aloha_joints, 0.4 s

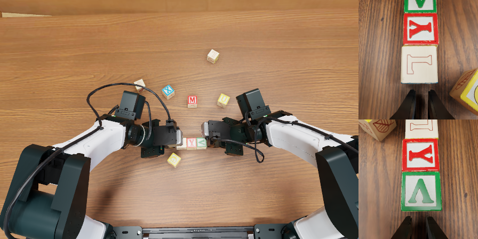R joints 19 102 46 -20 -38 -66, 263 -52 19, -1 65 -76, 100 -1 -2, 11. L joints -15 100 45 -23 37 71, 261 73 22, 1 -64 -77, -100 -1 0, 10. Camera 68 36 788, 33 1 -94, -2 -100 -2
[-0.257, 1.750, 0.786, -0.396, 0.652, 1.234, 0.10, 0.333, 1.778, 0.800, -0.342, -0.663, -1.148, 0.11]

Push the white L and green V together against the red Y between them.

[-0.239, 1.764, 0.783, -0.415, 0.670, 1.260, 0.10, 0.317, 1.771, 0.798, -0.366, -0.671, -1.179, 0.11]
